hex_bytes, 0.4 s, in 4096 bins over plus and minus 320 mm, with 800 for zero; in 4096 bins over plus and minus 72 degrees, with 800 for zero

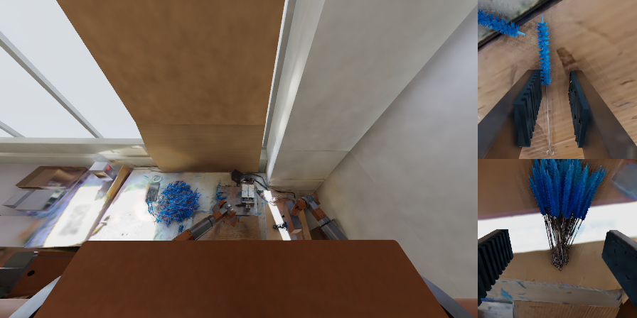R 294 908 262, 0 100 0, 10 0 -100, 70. L -93 972 289, -1 100 0, 87 1 -50, 21. Base. Camera 985, 0 75 66, 100 1 0

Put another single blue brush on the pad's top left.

8008008008008008003487FF8008047FD8037F8C15800800806
